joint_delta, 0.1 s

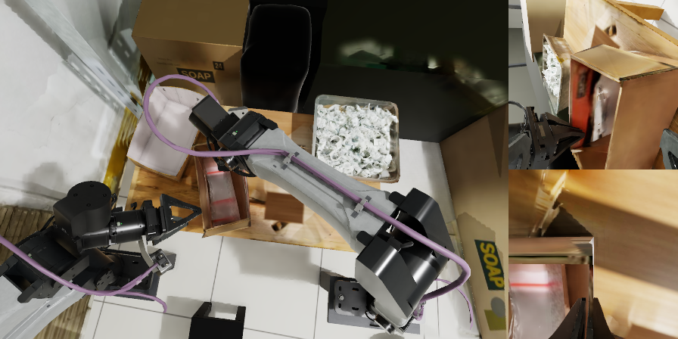R joints 53 121 97 -53 8 36, 293 42 100, 24 9 -97, 28 -96 -2, 2. L joints -28 27 15 -26 37 111, 131 127 148, 27 -82 -50, -23 45 -86, 89. Camera 102 -14 701, 26 3 -97, 11 -99 0

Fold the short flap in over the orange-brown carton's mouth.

R491497493499514504498 L500500500500500500501
